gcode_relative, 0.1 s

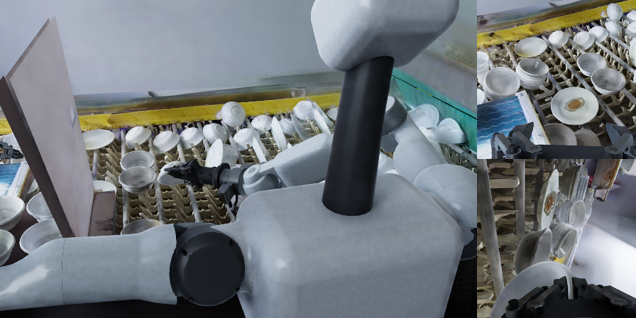R 687 192 111, 66 74 -14, -13 29 95, 8. L 535 571 294, 70 -39 -60, -49 -87 -1, 89. Camera -518 304 783, 85 -23 -47, -26 -96 0

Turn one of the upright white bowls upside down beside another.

T1 G91 G1 X-1.0 Y0.7 Z-1.2 A-0.2 B0.2 C-0.3 S0.0
T2 G91 G1 X0.0 Y0.0 Z0.0 A0.0 B0.0 C0.0 S88.8
